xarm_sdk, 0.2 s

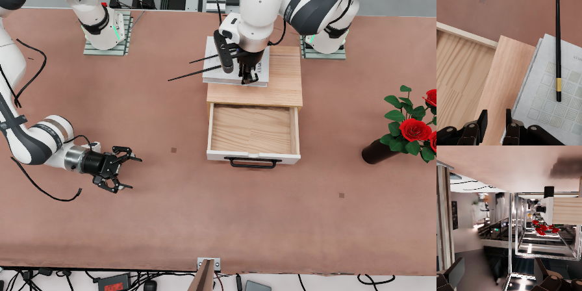R 697 -240 206, 22 97 0, -97 22 1, 89. L 395 103 308, 1 -4 -100, -96 -28 0, 28. Camera 880 23 1045, -32 0 -95, -1 100 1
right.set_servo_cartesian([697.0, -239.7, 206.3, 90.1, 89.5, 167.2])
right.set_gripper_position(850)
left.set_servo_cartesian([394.6, 102.6, 307.9, 179.7, -2.4, -73.8])
left.set_gripper_position(264)

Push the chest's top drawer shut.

right.set_servo_cartesian([697.0, -239.6, 206.3, 92.1, 89.5, 169.2])
left.set_servo_cartesian([494.6, 102.1, 279.0, 180.4, -3.5, -77.2])
left.set_gripper_position(265)
